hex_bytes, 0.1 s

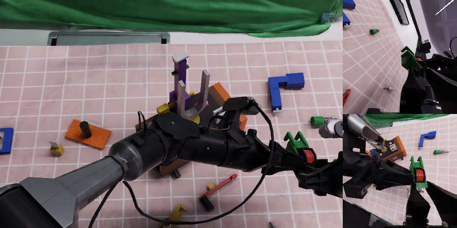R 235 686 283, -31 82 48, 95 26 18, 32. L 197 692 305, 93 36 1, 31 -82 -48, 29. Camera 861, 0 87 49, 100 0 0

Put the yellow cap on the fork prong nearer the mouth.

7F78048037FA7F57FCFFF7DB80075D8557F4810B30
